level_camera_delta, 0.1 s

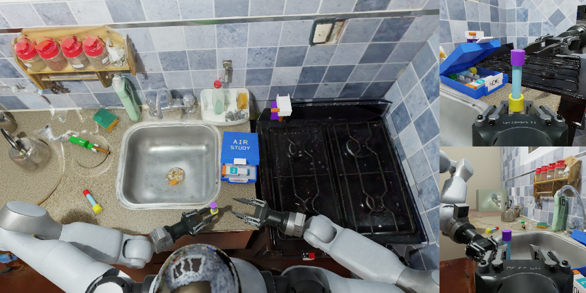R 25 1002 254, -94 10 34, 34 0 94, 41. L -47 1084 252, 82 26 50, 52 0 -85, 27. Camera 1143, -2 90 43, 100 2 0

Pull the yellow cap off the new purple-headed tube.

R497503496500499500501 L505506502500500500473
